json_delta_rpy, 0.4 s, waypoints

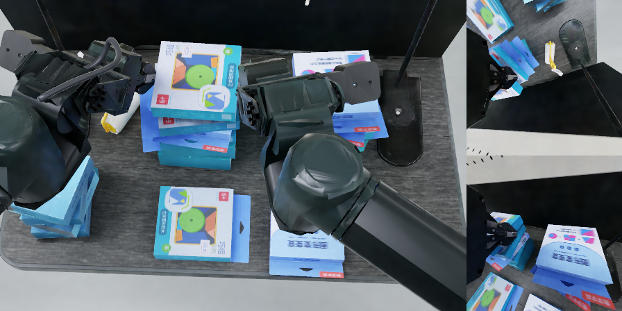R 607 15 198, 60 22 -77, -75 -16 -64, 0. L 622 164 197, 55 -32 -77, 71 -30 64, 0. Camera 163 29 907, 42 1 -91, 2 -100 0

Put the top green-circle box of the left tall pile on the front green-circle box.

{"right": {"position": {"x": -1.8, "y": 3.7, "z": 5.9}, "rotation": {"roll": 0.2, "pitch": -0.6, "yaw": 0.6}}, "left": {"position": {"x": -0.9, "y": -1.9, "z": 8.2}, "rotation": {"roll": -0.4, "pitch": -0.5, "yaw": -0.4}}}
